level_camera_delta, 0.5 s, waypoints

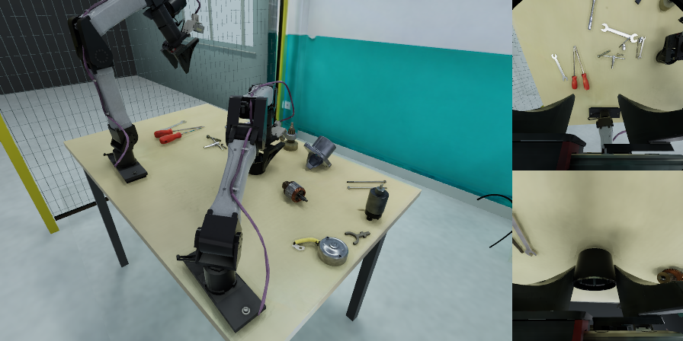R 4 500 846, 0 100 1, 78 1 -63, 71. L -273 216 1063, 37 87 31, 62 1 -78, 87. Camera 529, 0 53 85, 100 0 0

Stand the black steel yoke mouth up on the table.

R500500500501500500516 L500500500500500500500
